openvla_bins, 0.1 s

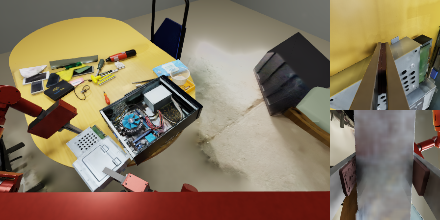R -216 243 606, -91 -34 25, 0 -60 -80, 46. L -380 103 716, 45 50 74, 78 -62 -6, 0. Base. Head 0 53. Camera 655, 1 -60 -80

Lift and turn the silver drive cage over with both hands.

127 127 128 128 128 128 0 129 129 127 128 130 128 0 128 128 128 128 128
